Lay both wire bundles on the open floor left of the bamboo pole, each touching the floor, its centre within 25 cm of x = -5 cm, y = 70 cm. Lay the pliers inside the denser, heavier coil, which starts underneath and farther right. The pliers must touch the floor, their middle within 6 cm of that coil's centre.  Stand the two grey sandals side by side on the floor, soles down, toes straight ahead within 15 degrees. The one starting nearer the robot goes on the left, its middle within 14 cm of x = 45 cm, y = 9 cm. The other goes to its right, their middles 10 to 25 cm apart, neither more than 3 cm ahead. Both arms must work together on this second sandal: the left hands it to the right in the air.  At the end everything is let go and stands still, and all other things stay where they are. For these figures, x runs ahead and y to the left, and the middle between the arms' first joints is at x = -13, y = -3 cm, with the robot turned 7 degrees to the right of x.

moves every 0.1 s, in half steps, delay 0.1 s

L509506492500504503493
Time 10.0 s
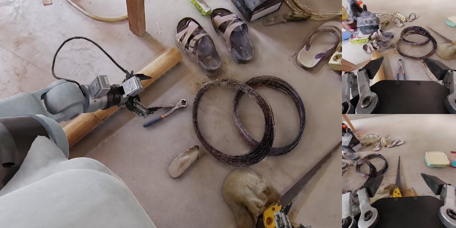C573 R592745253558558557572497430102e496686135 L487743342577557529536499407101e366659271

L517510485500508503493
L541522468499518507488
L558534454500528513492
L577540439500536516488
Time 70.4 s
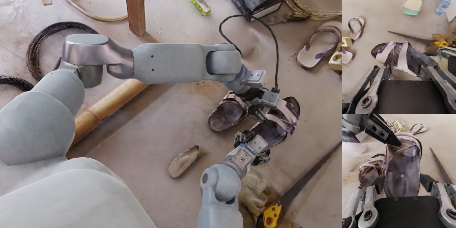C573 R571773313555565552571497430083e521703184 L578756325563572469457498410045e444677335

L444438525
L434434537
L431440542
L446460536
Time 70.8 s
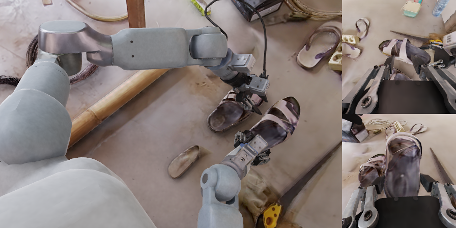C573 R571773313555565552571497430083e521703184 L566745332563572469458498409045e433671339

L462476526
L484488507
L494496501
L502498494
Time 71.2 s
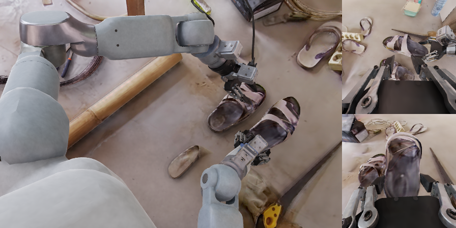C573 R571773313555565552571497430082e521703184 L559741337563572469458498409045e426666341

L501498496
L501498496
L501498496
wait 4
R502508501
R502516501
R503542497498504499490
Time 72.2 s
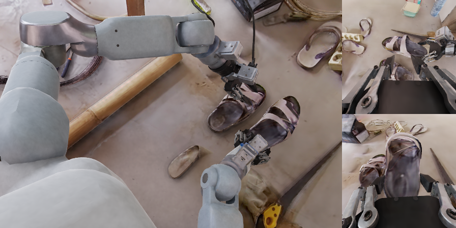C573 R571773313555565553571497430082e522703185 L559741337563571469457498410045e426666341

R501562496497506500490e514498524
R498576496496504502490e517496529
R505576494496504499490
R501572493
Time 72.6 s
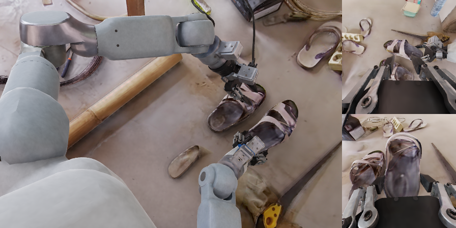C573 R572783314557565551568497427082e523703189 L559741337563571469457498410045e426666341

R496568492
R499554492e515496522
R501544493e519494521
R502528494
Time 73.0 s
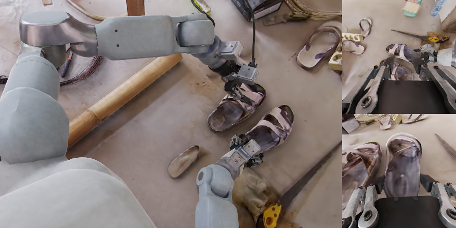C573 R572794314557565550567497426082e523702194 L559741337563571469457498410045e426666341

R499520494
R498510496500500500520
R497506497500500500520e509498502
R498506496499500502518e510498500
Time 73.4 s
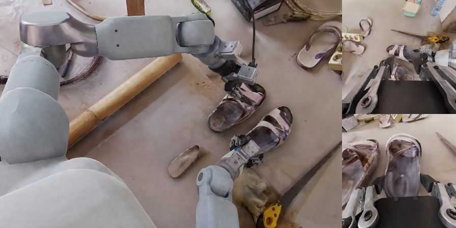C573 R572797314557565550568497426090e524702196 L559741337563571469457498410045e426666341

R499508492497500500506
R500510490
R499508492
R499504494
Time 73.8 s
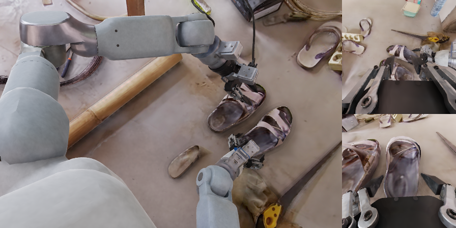C573 R572797314557565550568497426101e525702196 L559741337563571469457498410045e426666341

hold
hold
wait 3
R497494497
R492488494
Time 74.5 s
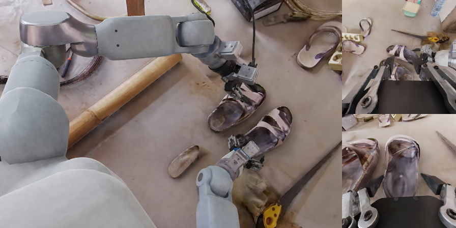C573 R572797313557565550567497426101e525702196 L559741337563571469457498410045e426666341

R481474485
R472462480
R468442472e519498441
R468426467e524494432
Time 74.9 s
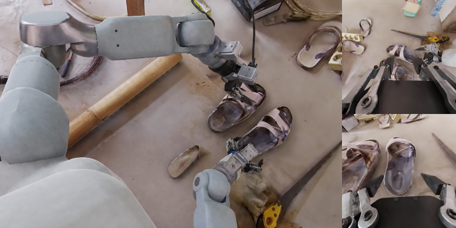C573 R568792308558566548567496426101e526702189 L559741337563571469457498410045e426666341

R478414464
R479410463
R489418466
R495428471
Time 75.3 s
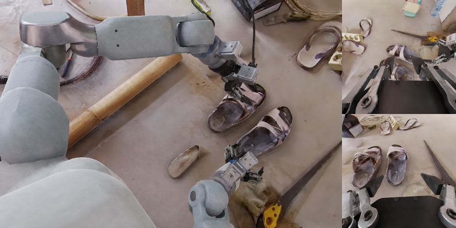C573 R565777299557566549568496426101e529700175 L559741337563571469457498410045e426666341

R499448482
R500466487
R501484496
R501494498
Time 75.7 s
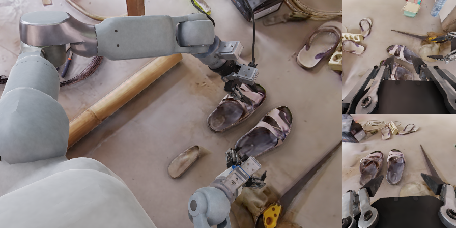C573 R564768296557565550568497426101e531699169 L559741337563571469457498410045e426666341

hold
hold
hold
hold
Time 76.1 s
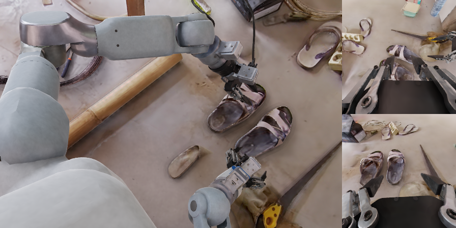C573 R564767296557565550568497426101e531699168 L559741337563571469457498410045e426666341

hold
hold
hold
hold
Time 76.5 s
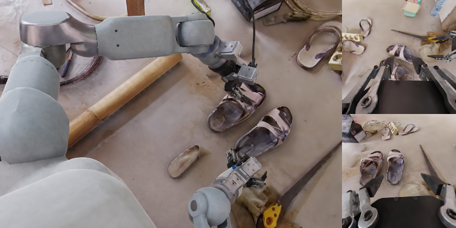C573 R564767295557565550568497426101e531699168 L559741337563571469457498410045e426666341

hold
hold
hold
hold
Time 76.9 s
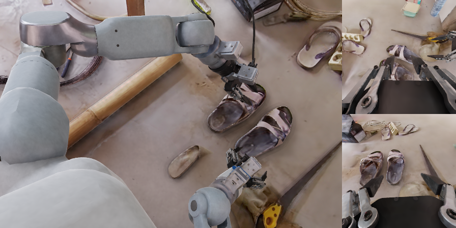C573 R564767296557565550568497426101e531699168 L559741337563571469457498410045e426666341

done
